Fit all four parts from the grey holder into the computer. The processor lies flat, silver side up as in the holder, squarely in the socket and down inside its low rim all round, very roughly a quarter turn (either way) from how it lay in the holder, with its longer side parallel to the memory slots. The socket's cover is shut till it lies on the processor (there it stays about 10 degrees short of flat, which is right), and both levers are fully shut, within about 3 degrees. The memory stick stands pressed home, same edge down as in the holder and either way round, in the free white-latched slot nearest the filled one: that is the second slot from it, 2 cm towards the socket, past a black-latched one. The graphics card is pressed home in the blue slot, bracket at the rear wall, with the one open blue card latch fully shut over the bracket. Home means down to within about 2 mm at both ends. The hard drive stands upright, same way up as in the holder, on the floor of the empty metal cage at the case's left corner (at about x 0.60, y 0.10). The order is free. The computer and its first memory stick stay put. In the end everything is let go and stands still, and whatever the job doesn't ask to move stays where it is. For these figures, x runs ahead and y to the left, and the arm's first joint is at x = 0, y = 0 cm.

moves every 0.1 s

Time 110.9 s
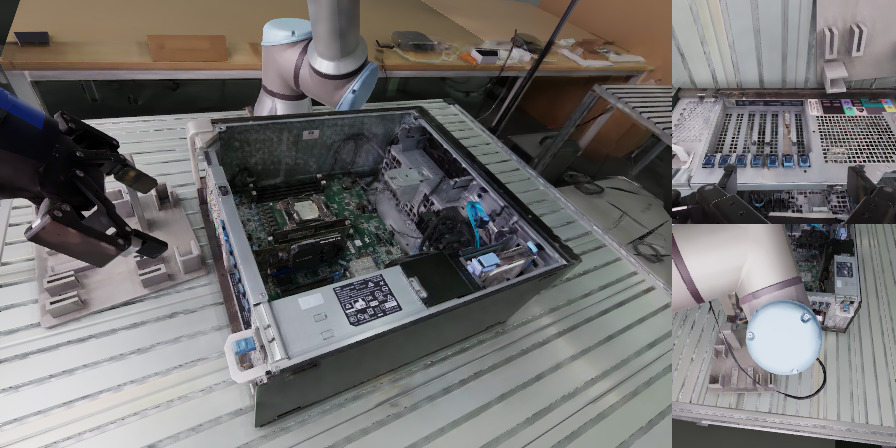C546 R465575314558576527459499591089

hold
hold
hold
hold
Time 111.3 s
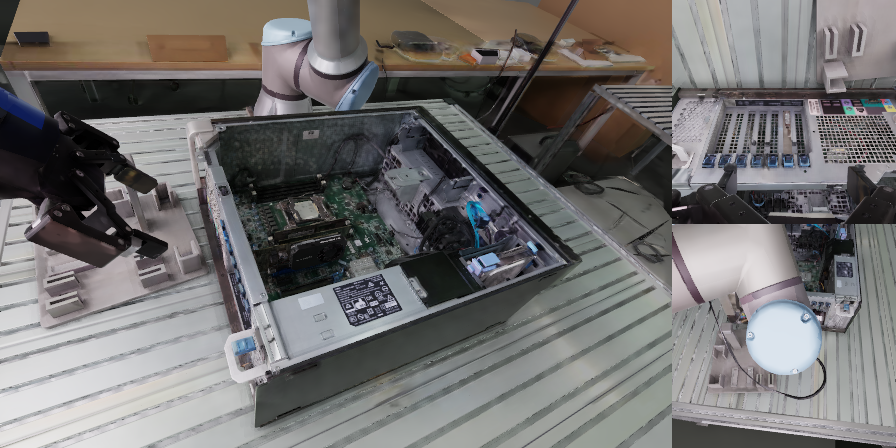C546 R465575314558576527459499591089

hold
hold
hold
hold
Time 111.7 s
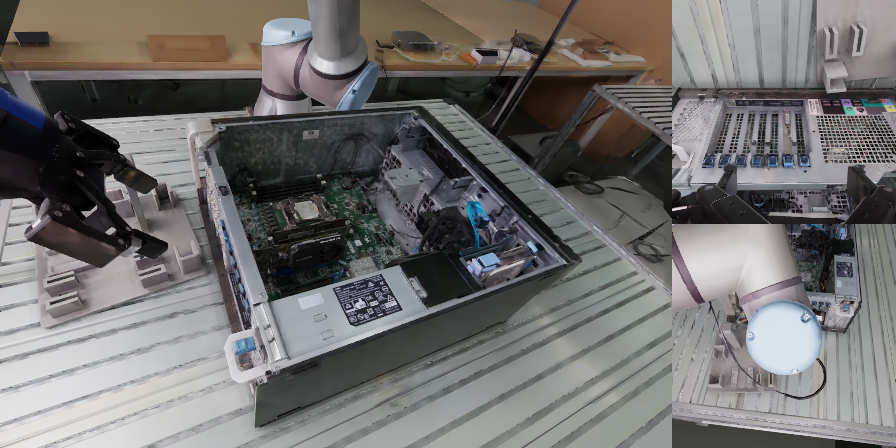C546 R465575314558576527459499591089

done
